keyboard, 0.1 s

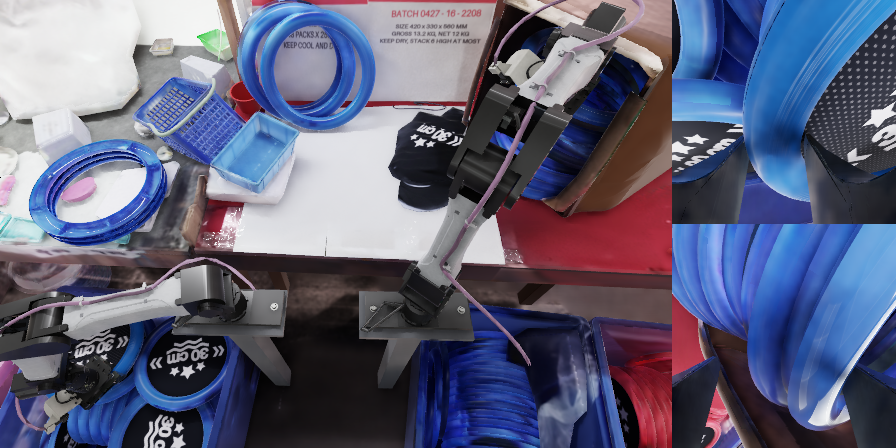R 439 543 595, 23 84 50, 61 -52 60, 86. L -642 1077 201, -7 100 4, -82 -8 57, 39. Camera 762, -2 84 54, 100 3 0

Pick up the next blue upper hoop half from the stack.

R> a3 r1 s3 L> f2 x39
